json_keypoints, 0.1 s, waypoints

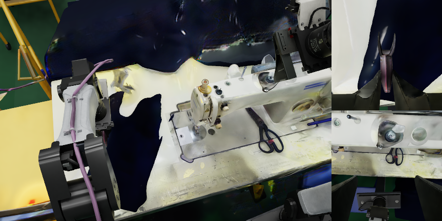R 273 -281 323, 49 -1 -87, -4 -100 -1, 87. L 409 187 82, 20 -6 -98, -20 -98 1, 16. Camera 7 136 783, 50 -19 -85, -35 -94 0
{"right": {"points": [214.3, -279.5, 427.4, 275.2, -227.5, 323.2, 271.4, -334.4, 322.6]}, "left": {"points": [385.1, 193.4, 199.2, 405.6, 168.9, 82.1, 413.0, 204.3, 81.6]}}

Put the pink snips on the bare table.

{"left": {"points": [333.5, 219.0, 208.5, 362.2, 211.8, 91.8, 359.9, 231.7, 91.7]}}
